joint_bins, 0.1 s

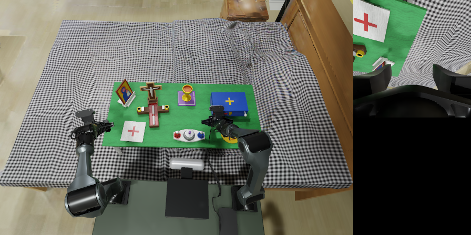R joints 20 113 -50 59 -11 -45, 423 -182 314, 64 4 -77, -7 100 0, 34. L joints 21 68 -42 1 39 0, 263 397 460, 50 18 -85, -34 94 0, 71. Camera -138 21 1347, 47 1 -88, 5 -100 2

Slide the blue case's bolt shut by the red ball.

127 130 127 117 128 137 102 128 128 128 128 128 128 211
